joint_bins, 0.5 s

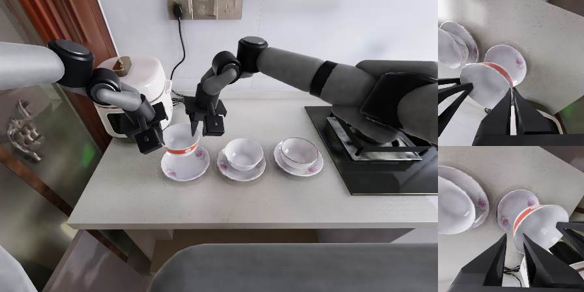R joints -62 9 -53 -74 -27 -56 -78, 476 118 134, -7 25 -96, -24 93 26, 28. L joints -81 65 -82 -94 -23 -46 -45, 443 216 131, 8 -23 -97, -34 91 -25, 4. Torso joints 596. Base. Camera 64 62 499, 70 0 -71, 0 -100 0

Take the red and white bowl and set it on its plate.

122 129 128 128 139 127 125 94 128 128 128 128 128 128 128 0 128 128 128 128
